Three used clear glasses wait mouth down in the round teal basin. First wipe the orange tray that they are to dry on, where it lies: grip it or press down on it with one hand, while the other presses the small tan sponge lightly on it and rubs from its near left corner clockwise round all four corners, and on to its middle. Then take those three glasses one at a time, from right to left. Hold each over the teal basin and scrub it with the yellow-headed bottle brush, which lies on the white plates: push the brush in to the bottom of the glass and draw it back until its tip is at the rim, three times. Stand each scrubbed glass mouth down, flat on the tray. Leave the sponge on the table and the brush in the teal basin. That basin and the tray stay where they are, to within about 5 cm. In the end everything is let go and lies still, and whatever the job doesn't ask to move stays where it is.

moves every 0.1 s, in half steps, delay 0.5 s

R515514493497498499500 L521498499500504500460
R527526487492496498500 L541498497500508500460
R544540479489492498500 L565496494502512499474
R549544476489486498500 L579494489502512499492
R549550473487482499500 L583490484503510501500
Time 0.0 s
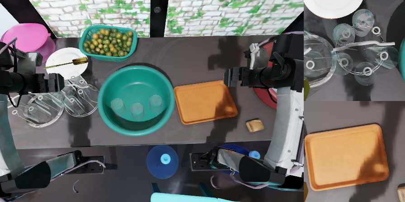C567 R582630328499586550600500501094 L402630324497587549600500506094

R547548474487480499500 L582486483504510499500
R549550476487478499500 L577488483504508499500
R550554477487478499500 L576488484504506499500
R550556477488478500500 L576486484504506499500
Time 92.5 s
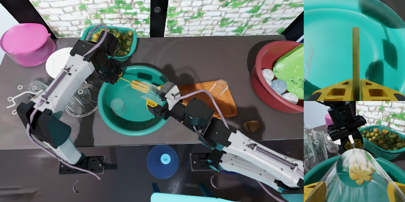C567 R499633314426516565566500575058 L460659347517596524546471584005

L465490513498508497496
L448460512498508497496
L459456514501506494496
L486462516508506495496
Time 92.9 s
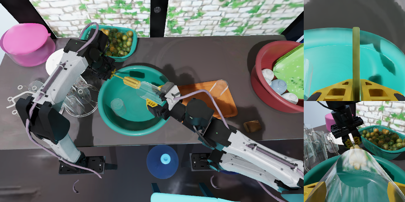C567 R499633314426516565566500575058 L450665355516596524546471584005

L508480505506508494496
L516486499501506494496
L516486499501506494496
L514486500501504494496
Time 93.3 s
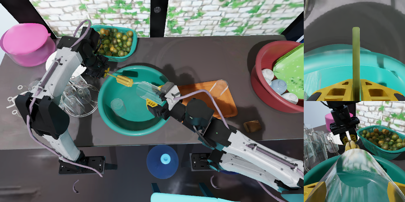C567 R499633314426516565566500575058 L442664357516597521546474585005

L513488501502504496496
L509494499
L506498498
L506498498
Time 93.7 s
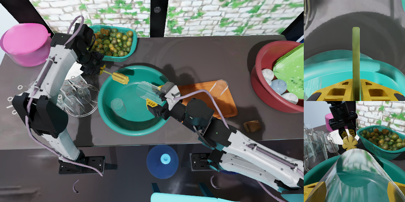C567 R499633314426516565566500575058 L440662358517596522547473584005

L503498498
hold
hold
hold
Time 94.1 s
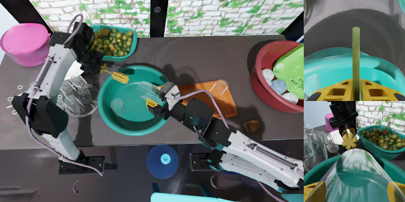C567 R499633314426516565566500575058 L441661358518596523547471583005

R519506504494504494490 L486494504504500502496
R538512507487506492490 L470488510506500506496
R562516515481510489490 L446476516509500511496
R573516517478512488490 L428466521513498513496
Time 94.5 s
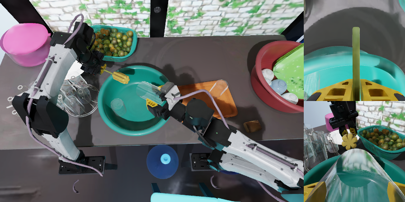C567 R499633314426516565566500575058 L441660358519596523548471583005

R569514515477512491490 L415468524513496516496
R567516511476510489490 L410470523513498520496
R570520512474508489490 L408468524514498522496
R565522512476508489490 L410472523513498520496
R561524510476506489490 L407472522511498521496
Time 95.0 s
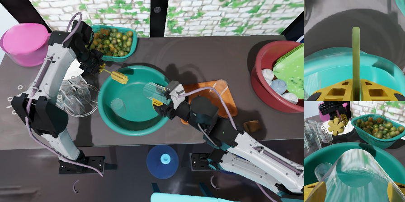C567 R507636315430527566569500572058 L439658359518595525549469581005

R562530507477504486490 L404474522511498521496
R558530508477504486490 L412476522511500521496
R556538509476502485490 L409474521511498521496
R557544511475502483490 L407472522511500521496
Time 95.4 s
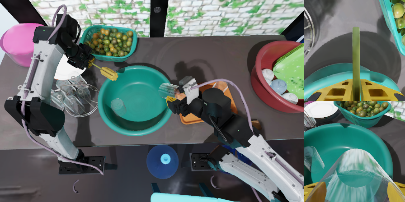C567 R521640318440543568576505564058 L427652363512594532551466579005

R553546511475502483490 L410474520509498521496
R551552509475502483490 L434486509505498516496
R554556510474504481490 L460498505500498512496
R553556508475504483490 L477502501500498507496
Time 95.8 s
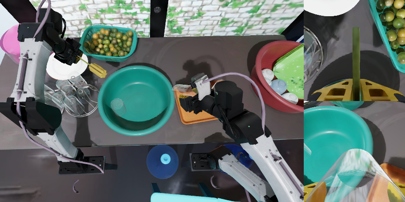C567 R534644320449555566582508557058 L415647367505592539553465577005

R551558509475504483490 L479502501500496507496
R555564507472504482490 L478502500500496507496
R552564507472504482490 L478502500501496504496
R555568507472506482490 L483502499
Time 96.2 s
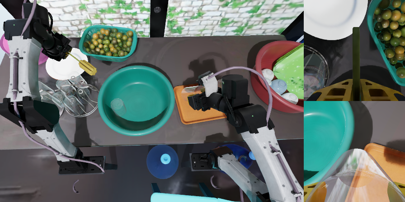C567 R545651322459569560586508550058 L405643370499590544556464575005

R559570507471508481490 L486502500
R562570503471508481490 L494504499
R560574501470508479490 L499504498
R559578500471508478490 L499504498
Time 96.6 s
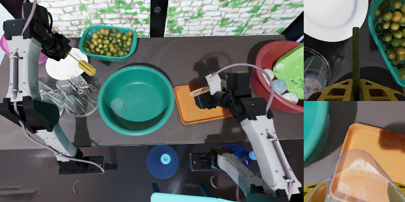C567 R554659324469580551590507544058 L405643370498590544557465574005

R557580499471508481490 L501504497
R544564495477506484490
R528566489483504489490
R517566486486502493490
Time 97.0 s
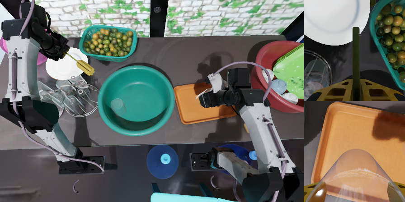C567 R563668326478588542592505538058 L403643370496590544557466575005

R512576478482502495490
R509578470479500497490
R509570470482500498490
R509562470483500496490
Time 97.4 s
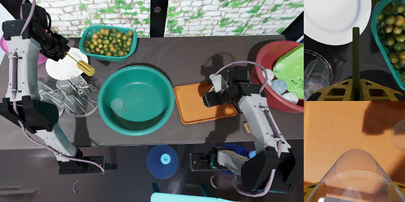C567 R570676328487593535594501534058 L403644370496590543557466575005

R506558470483500496490
R506558470482500498490
R506558470482502498490
R506560470482502498490
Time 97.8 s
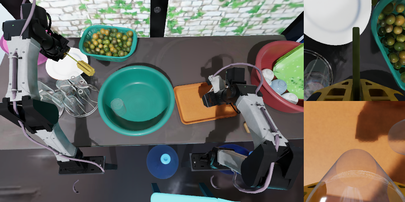C567 R572682329489593535594499533058 L403644370496590543557466575005

R506554470482502498490
R505548468483502499490
R505542468484500498490
R505540468484500498490
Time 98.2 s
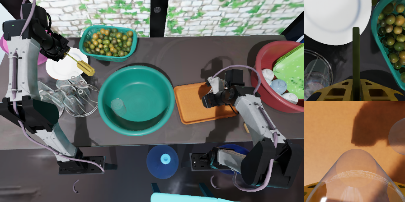C567 R572684329489593535594499533058 L403644370496590543557466575005

R504538469484500498490
R504538469484500498490
R504530476487500499490
R504520483492500498490
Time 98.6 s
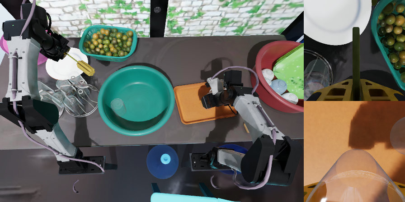C567 R572686329490594534594499533058 L403644370496590543557466575005

R502508492
R502508492
R500508493
R500508493
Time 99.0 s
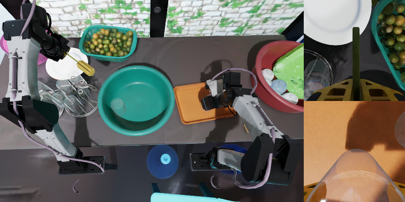C567 R573689327490595530594500533058 L403644370496590543557466575005

R500508493
R500508493
R500506493
R500506493
R500506493
R500506493
R498506494
R498506494
R500506493
R498506494498500501538
R498506494498500501538
R499502498498500501529
R502482518507500500500
R501480521509500499500
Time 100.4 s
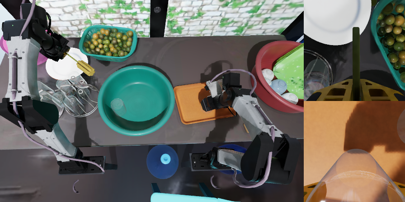C567 R573690327490595529594500533058 L403643370496590544557466575005

R501480521507500500500
R500480519507500500500
R501484516507500500500
R501470504
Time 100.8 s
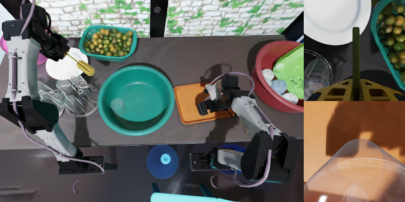C567 R573693323490597524594501533093 L403643370496590544557466575005

R502452499
R497412495506498501500
R492382495508496502500
R465396501512486504500
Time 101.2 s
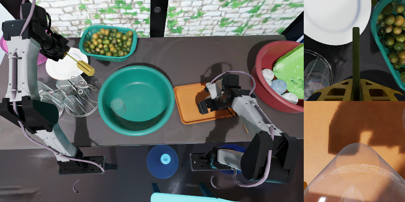C567 R573692325490596526594501533093 L403643370496590544557466575005

R439424506513476506500
R422452498507470507500
R414466496504468509500
R409468499505468511500
